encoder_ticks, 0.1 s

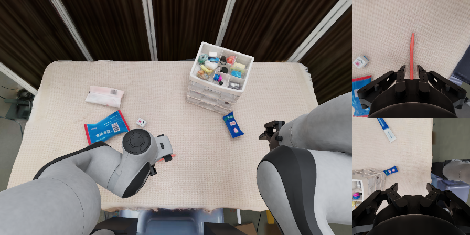R joints 0 -41 -1 -153 0 113 46, 336 -253 307, 1 1 -100, -100 3 -1, 85. L joints -1 0 -23 -162 0 162 -3, 333 96 57, 0 0 -100, -92 -39 0, 34. Camera 228 3 842, 36 0 -93, 5 -100 2
2049,1584,2041,310,2053,3332,2567,85,2034,2046,1782,205,2053,3887,2015,34

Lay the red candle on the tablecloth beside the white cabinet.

2049,1584,2041,310,2053,3332,2567,85,2035,2097,1789,218,2109,3923,1971,34
